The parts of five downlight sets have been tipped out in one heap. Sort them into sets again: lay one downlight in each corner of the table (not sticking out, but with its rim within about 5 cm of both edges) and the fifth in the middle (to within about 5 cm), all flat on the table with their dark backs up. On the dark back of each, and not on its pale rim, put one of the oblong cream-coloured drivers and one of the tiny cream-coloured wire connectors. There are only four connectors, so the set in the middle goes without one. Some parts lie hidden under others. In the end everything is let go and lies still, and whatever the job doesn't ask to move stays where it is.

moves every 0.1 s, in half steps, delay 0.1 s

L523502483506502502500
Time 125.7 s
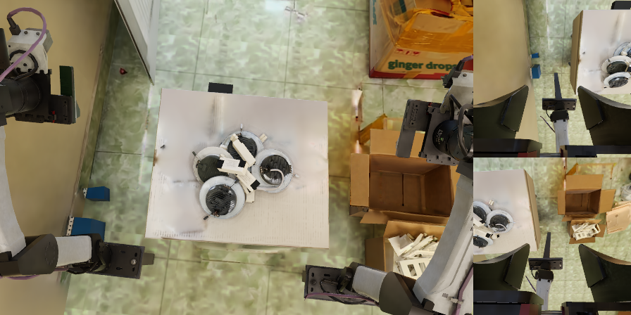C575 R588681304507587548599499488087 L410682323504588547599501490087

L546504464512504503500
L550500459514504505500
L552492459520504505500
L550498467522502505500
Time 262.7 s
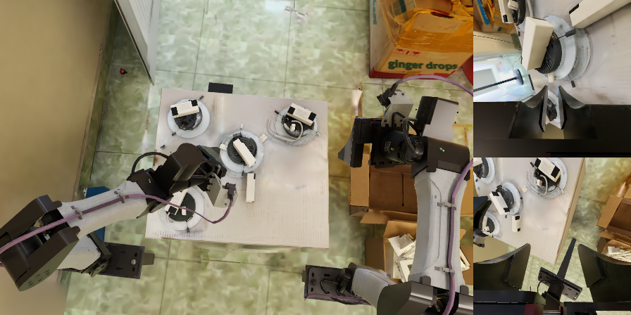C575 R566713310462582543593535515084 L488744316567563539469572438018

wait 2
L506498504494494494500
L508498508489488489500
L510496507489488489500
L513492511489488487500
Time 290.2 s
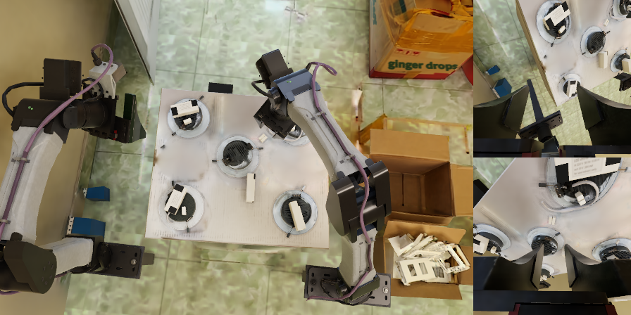C575 R519738333501599512576507435037 L438714323545583534588466466085

R494540494468520508500
R495542486474514505500
R497544482478508503500
R495546482480506503500
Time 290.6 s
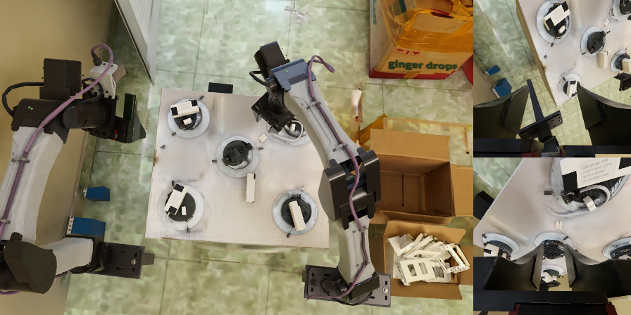C575 R518740336500600508571506430037 L438714323545583534588466466085

R495550486482504503500
R495548486482504503500
R495548486484502501500
R495550484484500501500
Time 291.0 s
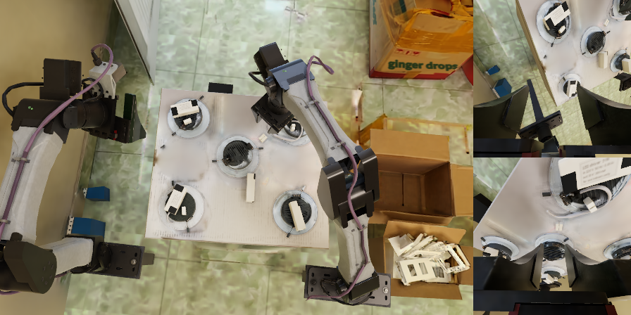C575 R518742336500600507570504429037 L438714323545583534588466466085

R497554484486500499500
R497552482484500499500
R497552478484500499500
R499550476482500499500
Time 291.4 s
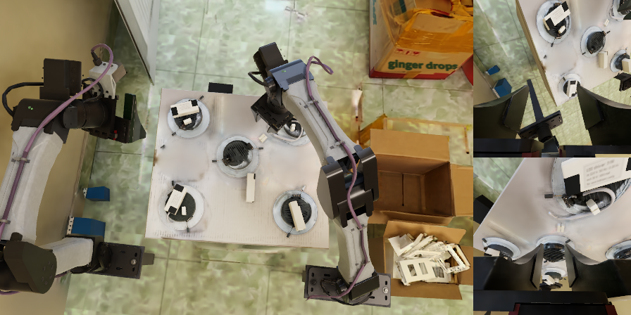C575 R518743337500600508570505429037 L438714323545583534588466466085

R499548476482500499500
R499546476482500499500
R499546476482500499500
R499546476482500499500
R499546476482500499500
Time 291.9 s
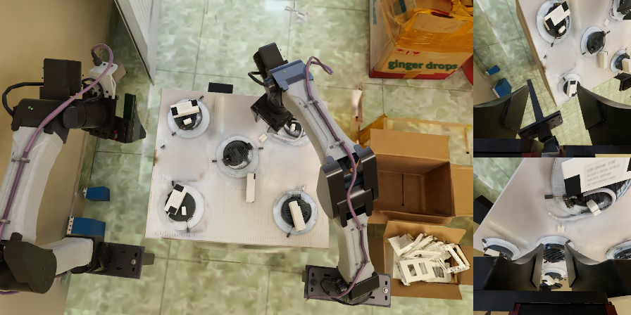C575 R518744337500600507570505429037 L438714323545583534588466466085

R499540478484500499500
R499524480488500501500
R497506486494500502500
R496498490
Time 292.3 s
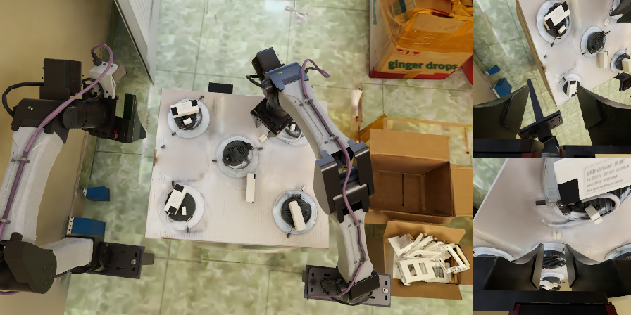C575 R518749335503600502570499429037 L438714323545583534588466466085

R496496492
R496494494
R496494494
R496494494
R496494494
R496494494
R496494494
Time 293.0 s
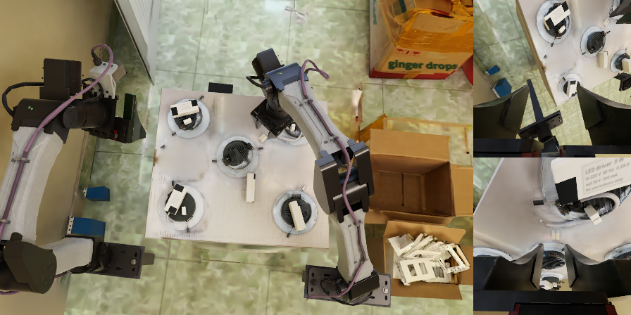C575 R518750334502600501570499429037 L438714323545583533588466466085

R496494496
R498492498
R498492500
R498492500
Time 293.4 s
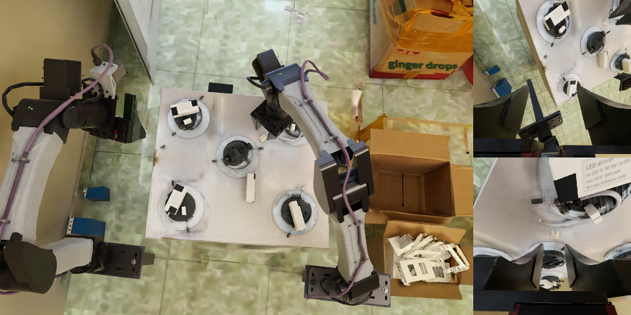C575 R518750334502600500570499429037 L438714323545583534588466466085

R498492500
R498492502
R498492502
R498502500502498500500
R498512498502494500500
R496520496502494500500
R496520500502494502500
R496516504504494502500
R496516508504494502500
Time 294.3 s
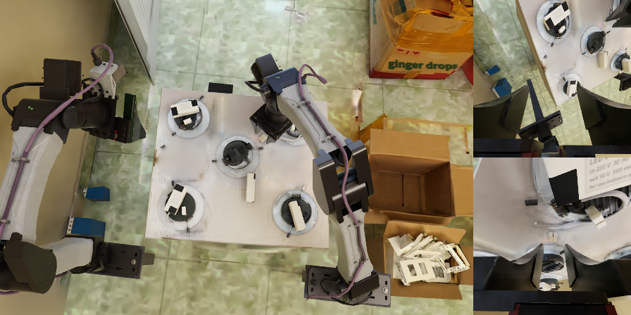C575 R518754332502600499571498429037 L438714323545583533588466466085

R498516506504496502500
R498516506
R498516504
R498514506
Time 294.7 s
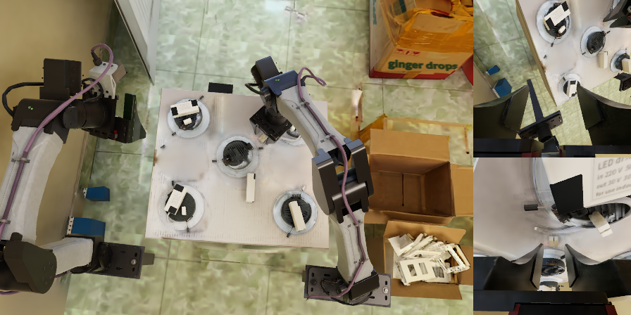C575 R518756332501600500571499429037 L438714323545583533588466466085

R498510506
R500508504
R500506504
R500506502
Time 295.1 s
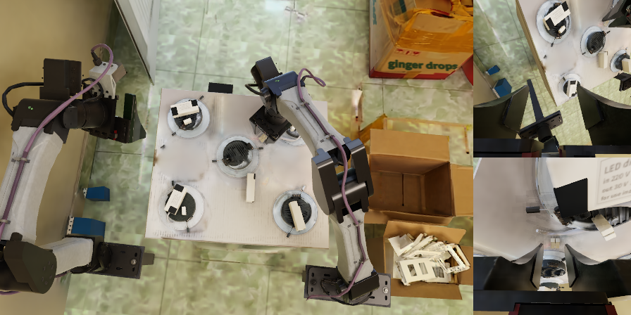C575 R517756333501600501571500430037 L438714323545583534588466466085

R500506502
R500506502
R500506502
R500506502
R500506502
R500506502
R500506500
R500506500
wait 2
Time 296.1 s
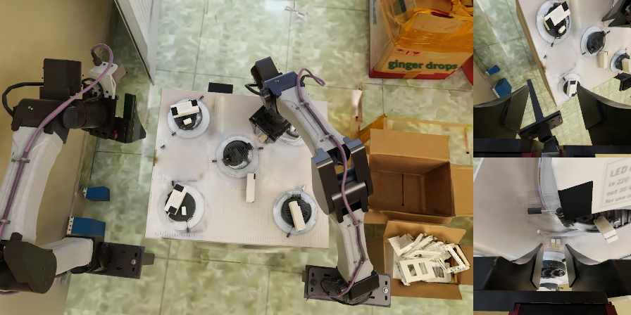C575 R517757333501600501572500430037 L438714323545583533588466466085

hold
R502508498498500498500
R502512498
R500504500
R500494502
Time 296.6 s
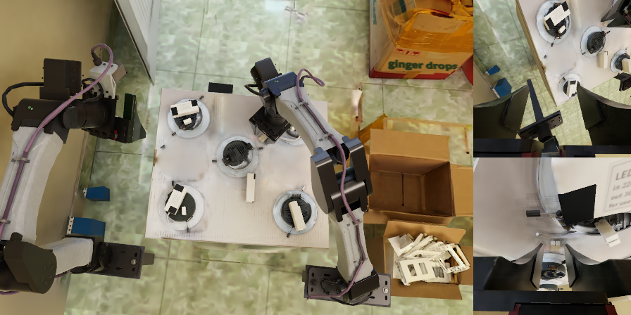C575 R517758333501600500572499431037 L438714323545583533588466466085

R500492502
R500492502
R500492502
R500492502
R500492502
R500492502
R500492502
R500494498
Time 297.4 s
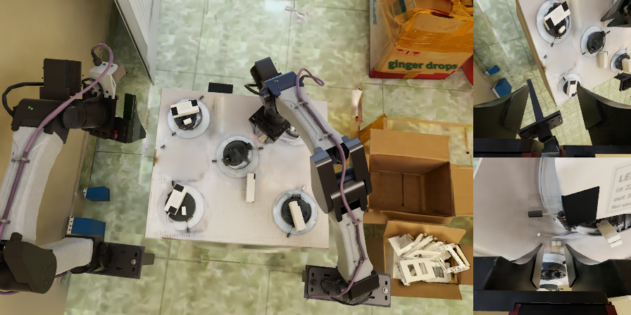C575 R517757334501600501572500431037 L438714323545583533588466466085

R502498496
R502500494
R502500496
R502500496
R502500496
R502498496
R502500496
hold
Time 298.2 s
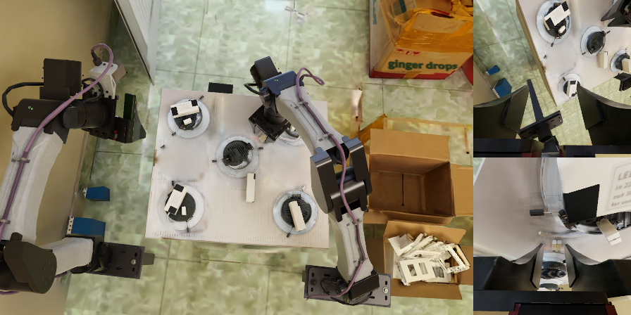C575 R517757334501600501572500431037 L438714323545583534588466466085

hold
hold
R502502494498500500464
R504506490498500500464
R505480488496500498482
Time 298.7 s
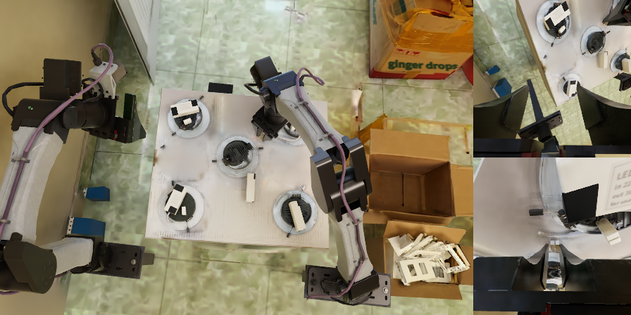C575 R517757333501600500572500431011 L438714323545583533588466466085

R507456486496502498491
R509424484500502500491
R509396486506504504491
R524400463508512506491
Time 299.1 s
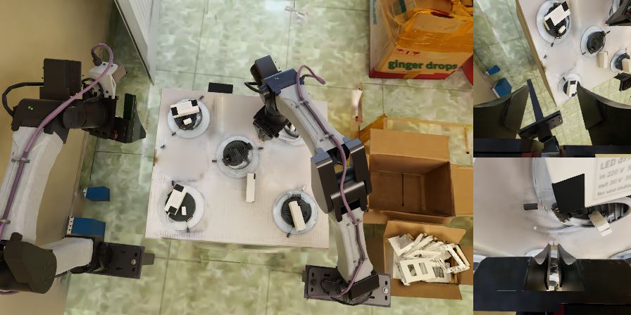C575 R518754331503600497572496431011 L438714323545583533588466466085

R539404448512518507491
R540428450512518505491
R540450454510522505491
R542464460510526505491
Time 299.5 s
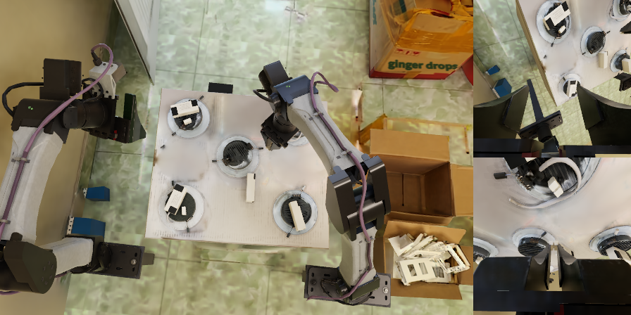C575 R522743321502600498570497428011 L438714323545583533588466466085

R551468447508528506491
R549458443512530507491
R543454444514528507491
R539456444514528507491
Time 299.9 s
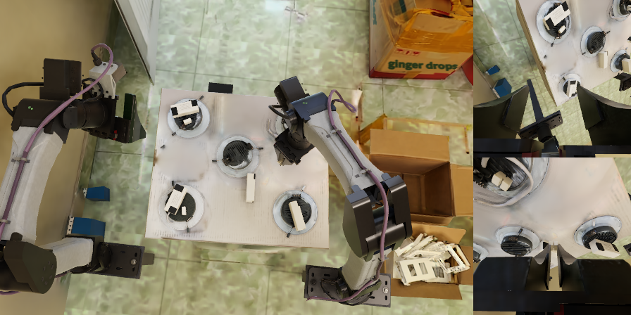C575 R531740309503600497562496421011 L438714323545583534588466466085

R537462442510526507491
R539468438508526506491
R541468434506526506491
R531474448506522504491
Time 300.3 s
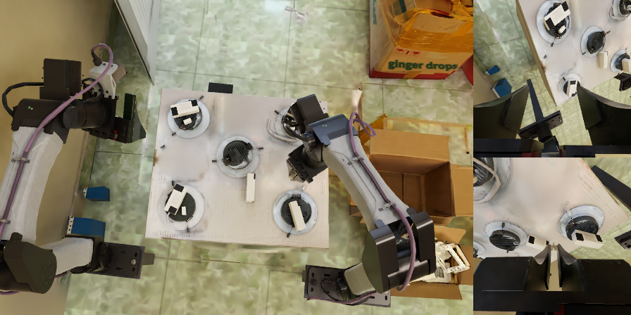C575 R536736299501600499554498416011 L438714323545583533588466466085

R533480442502522504491
R537490430496522502491
R544494412492524500491
R535492430494520500491
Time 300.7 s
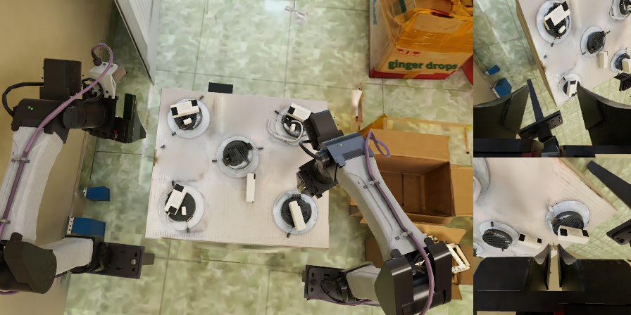C575 R541734290501600497548497412011 L438714323545583533588466466085

R526510455504518504491
R521532473510518505491
R515530483510516505491
R506528504512512505491
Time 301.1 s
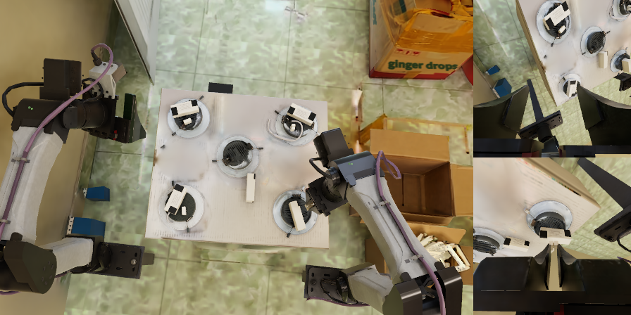C575 R545738281501600494543494410011 L438714323545583533588466466085

R499526518514510505491
R501532512510510505491
R500530510508508504491
R500522510508508504491
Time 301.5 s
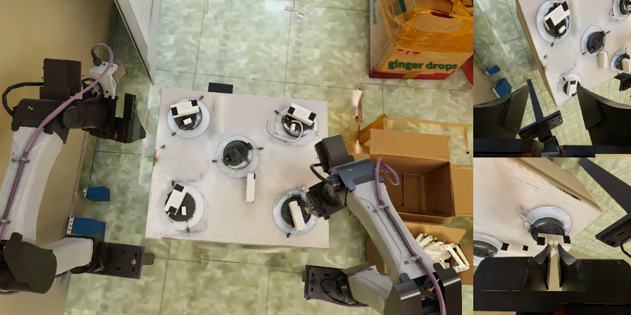C575 R545741282500600497543497410011 L438714323545583533588466466085

R498520510506508504491
R498522508506506502491
R498526506504506502491
R500524506504506502491
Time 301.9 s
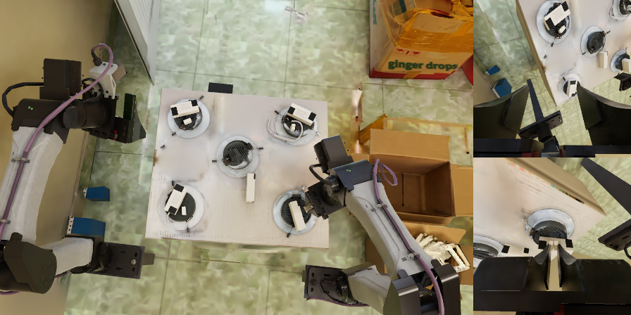C575 R545744283500600498543498410011 L438714323545583534588466466085

R498520506506506502491
R496518508506504502491
R498514506506504502491
R498512504506504500491
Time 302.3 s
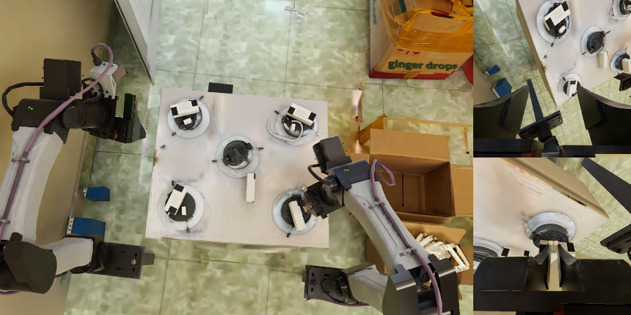C575 R545746283500600498543498410011 L438714323545583534588466466085

R500508502506504500491
R500508502504504502491
R500508502504504502491
R500508500504504502491
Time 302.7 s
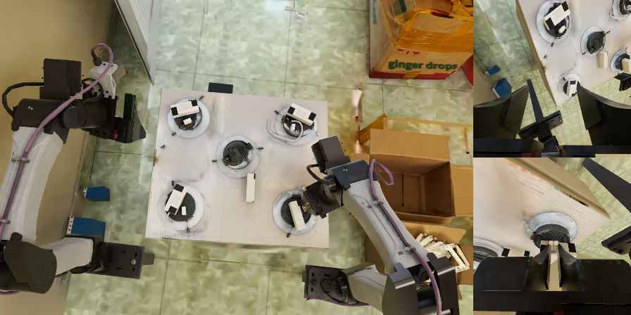C575 R544746284500600498543498410011 L438714323545583533588466466085

R502508502504504502491
R502508500504504500491
R502508500504504500491
R502508500504504500491
R502506500504506502491
R500506500504506502491
R500504502504504502491
R500502504504504502491
R500502504504504502491
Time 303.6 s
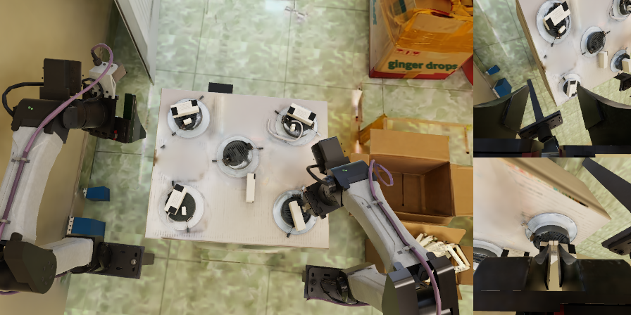C575 R544746283500600498543498410011 L438714323545583534588466466085

R500502502504504502491
R500508506504504502491
R498512510504504502491
R498518510504504500491
R498520510
R500518508
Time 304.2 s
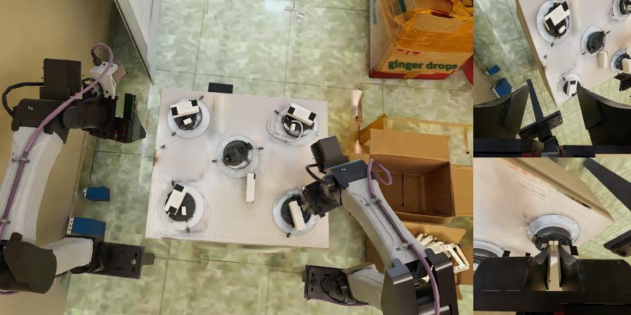C575 R544748284500600498542498409011 L438714323545583534588466466085

R500514506504504502491
R500510504504504502523
R500508502504504502523
R500506502504504502518
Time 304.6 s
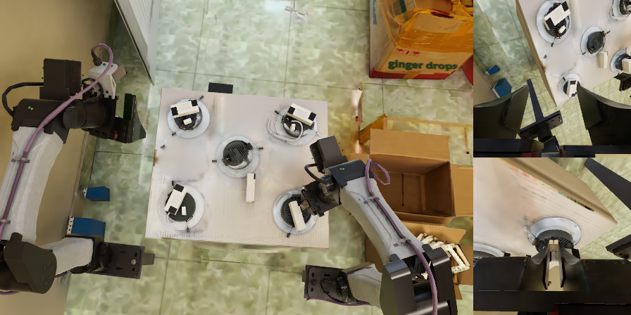C575 R544749285500600499542499409032 L438714323545583534588466466085

R500504502
R502504502
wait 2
R502478500
R502454500
R504430500506500502513
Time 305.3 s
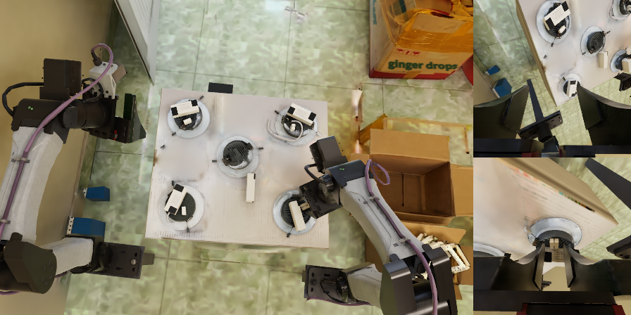C575 R544749284500600498542498409033 L438714323545583534588466466085

R506408504508498502513
R521412511514486501511
R535424512516476499500
R541438516520464499507
